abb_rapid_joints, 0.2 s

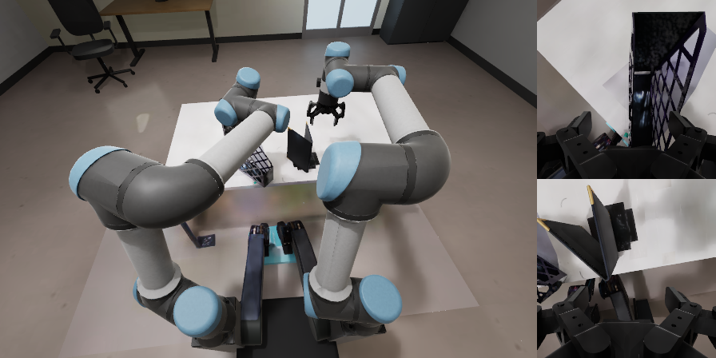R joints -189 -71 74 -93 -90 0, 643 -211 307, 0 1 -100, -16 -99 0, 85. L joints -208 -74 85 -106 -71 -74, 648 147 282, 23 25 -94, 72 -69 0, 85. Camera -116 44 914, 62 -1 -78, -6 -100 -3
T_ROB_R: MoveAbsJ [-188.8,-70.8,73.8,-92.6,-89.7,0.3], vmax, fine, tool0;
T_ROB_R: g_MoveTo 85.0;
T_ROB_L: MoveAbsJ [-208.2,-74.5,85.4,-106.4,-70.8,-73.7], vmax, fine, tool0;
T_ROB_L: g_MoveTo 84.9;

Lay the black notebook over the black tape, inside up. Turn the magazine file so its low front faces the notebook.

T_ROB_R: MoveAbsJ [-185.4,-60.8,64.4,-93.3,-90.0,-3.8], vmax, fine, tool0;
